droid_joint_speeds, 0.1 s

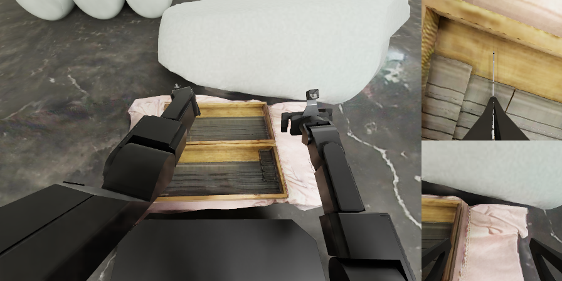R joints -7 10 0 -86 0 0 34, 614 -281 137, 85 -10 -52, -1 -98 17, 99. L joints 41 8 -13 31 14 31 -58, 668 120 26, 19 6 -98, 32 -95 0, 0. Torso joints 260. Base. Camera 217 26 639, 51 -1 -86, 0 -100 1

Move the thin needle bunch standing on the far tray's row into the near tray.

[0.00, 0.00, 0.00, 0.00, 0.00, 0.00, 0.00, 0.01, -0.01, -0.01, -0.02, 0.10, -0.02, 0.04, -0.28, 1.00, 0.000, 0.000, 0.000, 0.00]
